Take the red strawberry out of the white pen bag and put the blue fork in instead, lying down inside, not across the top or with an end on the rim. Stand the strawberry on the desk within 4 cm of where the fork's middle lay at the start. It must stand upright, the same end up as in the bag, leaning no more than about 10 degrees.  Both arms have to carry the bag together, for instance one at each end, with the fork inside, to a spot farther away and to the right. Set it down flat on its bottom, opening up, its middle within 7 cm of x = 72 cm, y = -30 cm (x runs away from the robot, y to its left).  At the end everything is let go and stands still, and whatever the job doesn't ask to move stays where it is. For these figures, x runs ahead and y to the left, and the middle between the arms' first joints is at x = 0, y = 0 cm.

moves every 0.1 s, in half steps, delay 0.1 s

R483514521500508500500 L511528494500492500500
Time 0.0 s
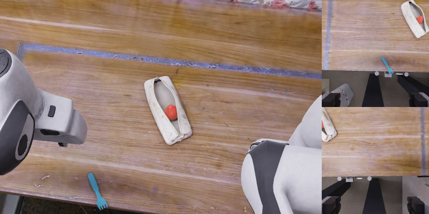C562 R565701320502600500599499484079e547617206 L441699339502600503599498488078e424618222

R467530539500518500500 L520554487500486500500
R452544558500524500500 L530580481498480500500
R442556569498528502494 L537598476498476500500
R438560576496530503494 L539606476496474501500
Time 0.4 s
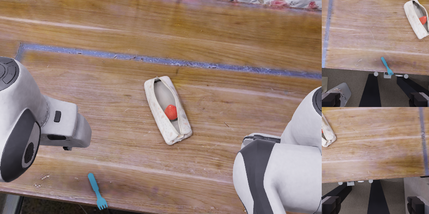C562 R561704325503600502597498476071e547615211 L443707337501600503600499495078e425617223

R439560578496532503500 L541606476496474499500
R441558578497532505500 L541604476496474499500
R439558580497532505500 L541604478496474499500
R441558578497532505500 L541602478496474501500
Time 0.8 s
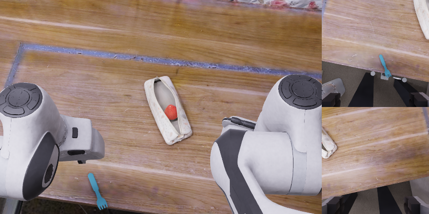C562 R553712335503600502592498462071e547612225 L448720333501600503600499508078e427615228

R439558578497532505496 L541604478496474501500
R439560578497532505500 L541604478496474499500
R439560578497532505500 L541606476496476499500
R441560580499532504500 L541606476496474499500
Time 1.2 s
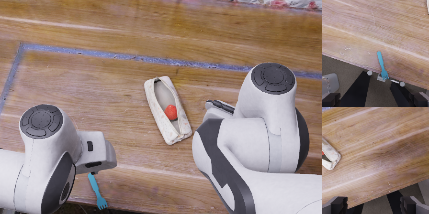C562 R544719345502600501586499449065e548611240 L453733330500600503598499520078e430612238

R443560579498532502500 L543608475496474499500
R445560579498532500500 L543606475494474499500
R445560579498530500496 L541600476494476499500
R445562581498530500500 L537594478494478499500
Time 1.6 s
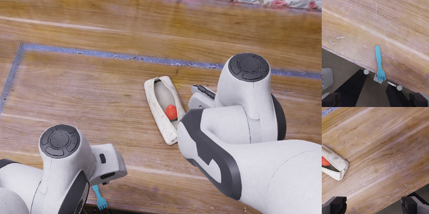C562 R536726354501600501577500436064e549612255 L458746327500600503595500532078e434611252

R443562581498530500500 L533588479494480499500
R443564581498530500500 L522564487496486499500
R441564580498530500500 L513544492496492499500
R441564580498530500500 L508526499498494498500
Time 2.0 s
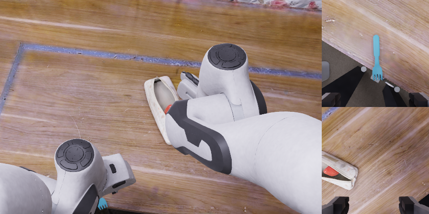C562 R528734364500600500567500426059e549616269 L462756324500600501592500539078e437611264

R443564579500530500496 L507514503
R443564581500532498500 L505510503
R447564581500532498500 L505510503
R448564583500530498500 L504510501
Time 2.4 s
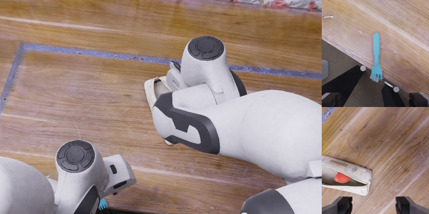C562 R519741374500600500555500416053e548623281 L462756325500600501592499540078e437612267

R449562578500528498500 L504510501
R456556571500526498500 L504510499
R463550562500522498500 L504510499
R471542553499520496496 L504510499
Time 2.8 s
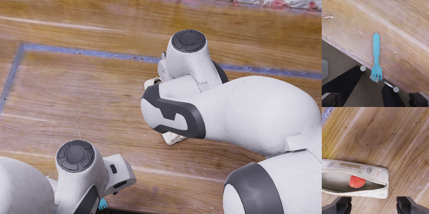C562 R512748383499600500544501410053e546630291 L462756325500600501592499540078e437612267

R478534544499516496500 L504510499
R483530537499514496500 L504510499
R486524528497510496500 L504510501
R489522524497510496500 L502510502
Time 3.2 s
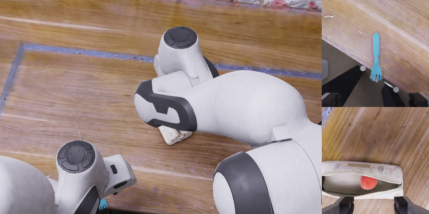C562 R508752388498600501537501407047e544634296 L462757325500600501591499540078e438612267

R491520522497508496500 L502506502
R491520520497508494500 L500504502
R490518518497508494500
R492518515497506494500
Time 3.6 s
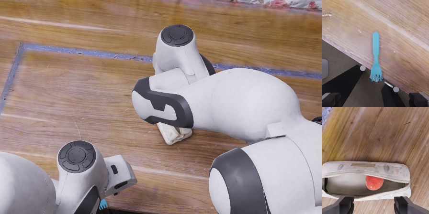C562 R507753391498600500534501406047e543637298 L462757325500600500591500541078e438612269

R496514513497506496500
R499512508497504496500
R501510506
R503508504
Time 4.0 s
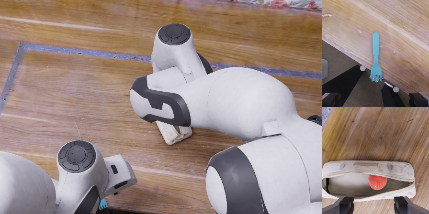C562 R506754392498600501533501406047e542638299 L462757325500600501591499541078e438612269

R502508502
R502508502
R502508502
R502508502
R502508502
R500508502
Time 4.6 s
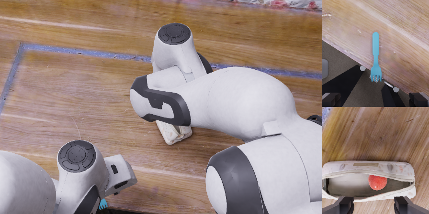C562 R506754392498600500533500405047e542638299 L462757325500600500591499540078e438612269

R500506502
R500504502
hold
hold
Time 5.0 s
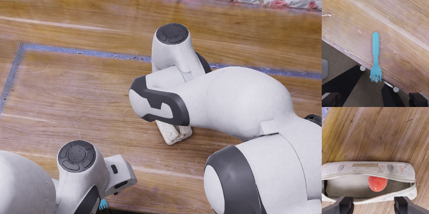C562 R506755392500600499532499405047e542639300 L462757325500600500591499540078e438612269

hold
hold
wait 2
R500514498 L502530500500500500465
R500530498 L502560502500500500465
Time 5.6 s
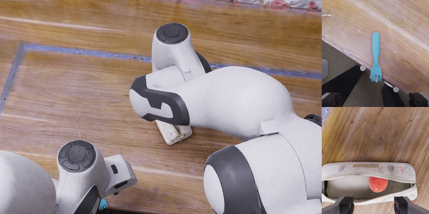C562 R506755392500600499532499405047e542640300 L462758325500600501592500540060e437613272

R500544500 L504586499498498498482
R498554502 L502600500494496499500e529558655
R497554507 L502600502494496499505
R495548509 L503592504494496501500
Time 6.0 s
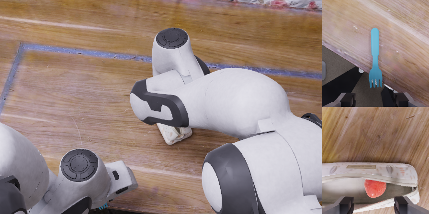C562 R507762391501600497532497405047e541642302 L462768324501600502591498541043e439617286

R495538509 L503572508
R497532507 L501546510
R497528505 L499524510
R499526504 L499508510
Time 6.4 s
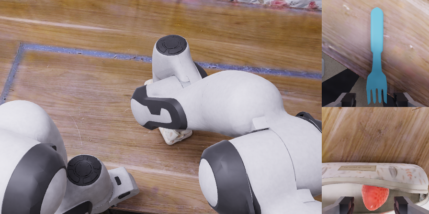C562 R507767391501600497532497405047e541645304 L463777324501600499591500542042e445623297

R498524502 L499500510
R498524502 L499498508
R498520502 L499498508
R498518502 L499498506
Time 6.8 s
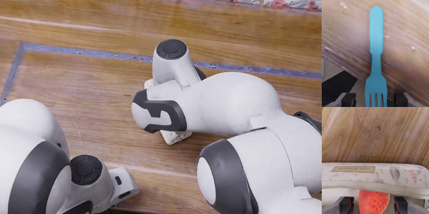C562 R507770391501600497532497405047e540646305 L463777324501600499591500542042e446624298

R500518500 L499498506
R498514502 L499498506
R498510502 L501498506
R498508502 L501498506
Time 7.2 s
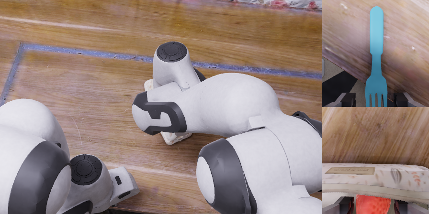C562 R507771390501600497532497405047e540647306 L463777324501600499591500542042e446624298

R498508502 L501498506
R498508502 L501498504
R498508502 L499498504
R500508500 L499498504
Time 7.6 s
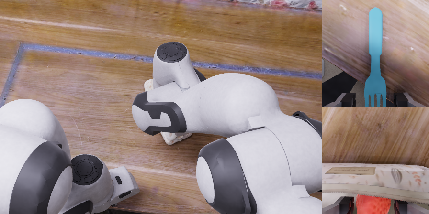C562 R507772391500600498532498405047e540647306 L463777325501600500591500542042e446624298

R500504498 L499498504
L501498504
R501500496 L501498504
R501500496
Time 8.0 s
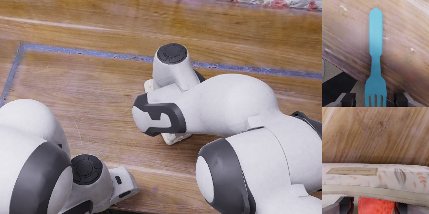C562 R506772391500600499532499405047e540648306 L463777325501600500591500542042e446624298

R501500496
R501500496
R501500496
R501500496
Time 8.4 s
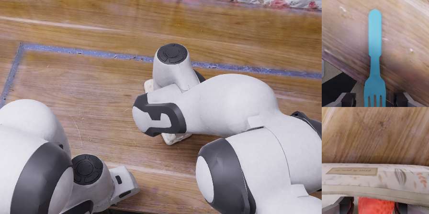C562 R506772391500600499532500405047e540648306 L463777325500600500591500541042e447624298

R501500496
R501500496
R501500496
R501500496500500498495 L498498500500500500495
R501500496500500498495 L498498500500500500495
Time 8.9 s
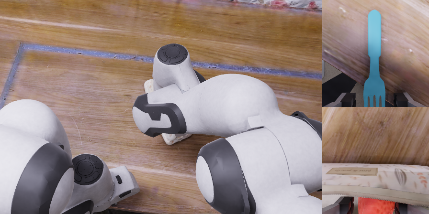C562 R506772391500600500532500405046e540648306 L463777325500600500591500541037e447624298

R501498496500500500495 L498500500500500500495
R501498496500500500495 L498500500500500500495
R501498496500500500495 L500498500500500500495
R501498496500500500495 L500500500500502500495
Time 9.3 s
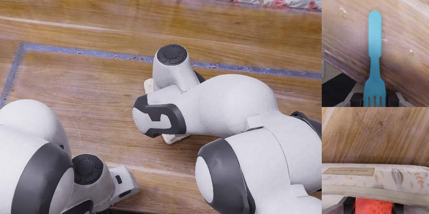C562 R507773391500600500532500405039e540648306 L463777325500600500591500542028e447624298

R502498498500500500509 L500500500500502500495
L500498500500502500495
L500500500500502500495
R502498498 L500500500500500500495
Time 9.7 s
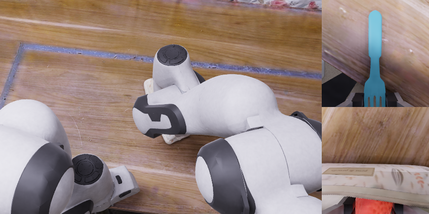C562 R507773391500600500532500405039e540648306 L463777325500600500591500541023e446624297

R489490520 L500470500500500500509
R476482544 L500440500
R466476568 L498412498
R469450561 L490376499
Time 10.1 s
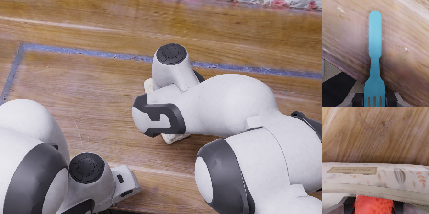C562 R505771393500600501533501405039e539648306 L466773325502600499591499542023e443621293

R479430548 L477354497
R488432530 L470380488501504506500e498436284
R492440517 L468410478501506506500e510454321
R495448509 L472438474501508506500e510472365
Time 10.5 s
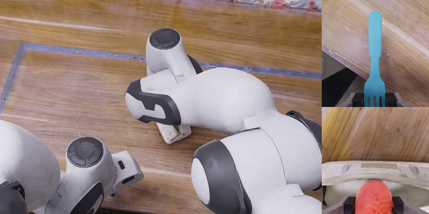C562 R503764399501600502533502406039e538648306 L466760328502600499590498544023e438614278

R494456503494502503500 L470464478501506506500
R492460501494502503500 L471484482501504504500
R492462501494502503500 L476494485
R492462501494502503500 L478498487
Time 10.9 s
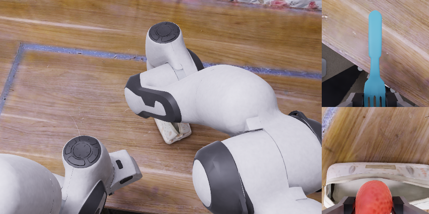C562 R503760399502600502533501406039e539646305 L465755327501600501591498542023e439612267

R492466499494502503500 L482498489
R490470499495502505500 L482498490
R490476499495502505500 L482498490
R490478499495502505500 L482498490
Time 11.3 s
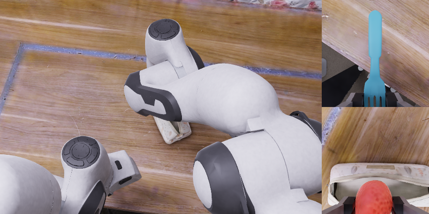C562 R503758400502600502533501405039e539645304 L465755326501600501591498542023e439612267

R490480499495502505500 L482498490
R490480499495502505500 L482498490
R490480499495502505500 L484496490
R490480499495502505500 L489496494
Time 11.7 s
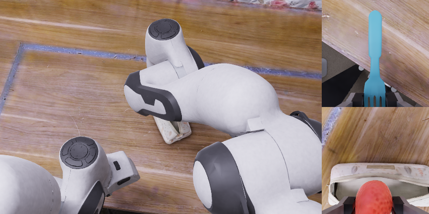C562 R503758400502600502533501405039e539645304 L463756326501600500591499542023e439612267

R490480499495502505500 L495496497
R492482499 L498496498
R494486501
R498494502
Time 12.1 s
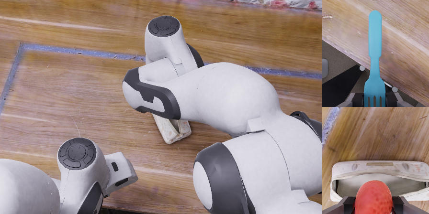C562 R502756399501600500531500405039e539645304 L463755325501600501591499541023e439612265

hold
hold
hold
hold
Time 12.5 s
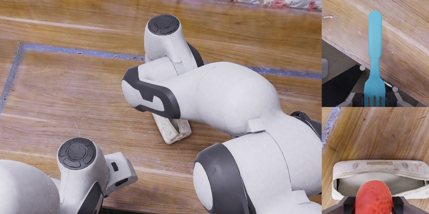C562 R502756399501600500531500405039e539644303 L463755325501600500591499541023e439612265

hold
hold
hold
hold
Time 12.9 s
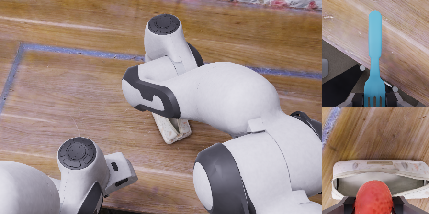C562 R502755399500600500531500405039e539644303 L463755325500600500591500541023e439611265

hold
hold
hold
hold
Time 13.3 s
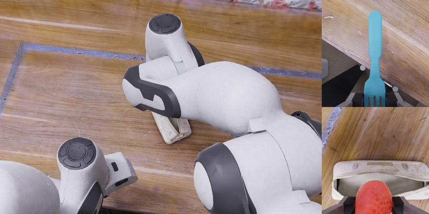C562 R502756399500600500532500405039e539644303 L463755325500600500591500541023e439611265

hold
R480504477501490504500 L473496508
R465504453503482506500 L444492516
R451504430503476510500 L421486524
R447502415506472511500 L405484528
R452494406508470511500 L403482531
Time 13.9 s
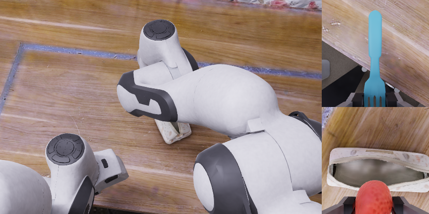C562 R495758394496600499542501409039e538643303 L454754328500600500591500541023e438611264

R457488403510470511500 L405482528
R461486401510470511500 L407482528
R463486398510472511500 L407482528
R463486398510472511500 L407482530
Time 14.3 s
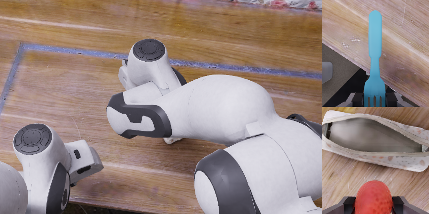C562 R485759382489599500555506417039e538639299 L440752332501600500591499542023e435611262

R463488400510472511500 L406482532
R465488400510470511500 L406482536
R465490402509470509500 L406482536
R465490402509470509500 L406482536
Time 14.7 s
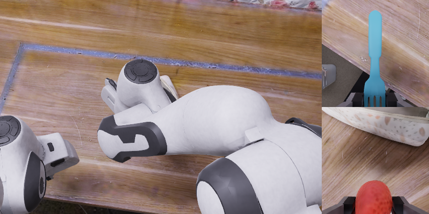C562 R476759369483599501567512427039e538636296 L426749336501600501591499542023e433611261

R465490402510472511500 L406484536
R466490404508472511500 L406486536
R466492404510472511500 L424492532
R466492406509470509500 L443498527
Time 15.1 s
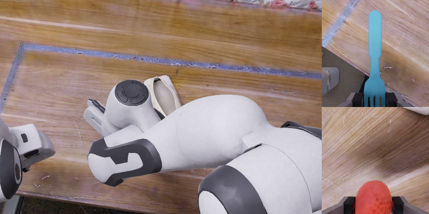C562 R467759357477597500576518438039e538634294 L413745339501600502591499542023e431611261

R466494408509470509500 L461504522
R468508410509474509500 L474508518
R471520413509478509500 L484510515
R476530421507482507500 L488512512
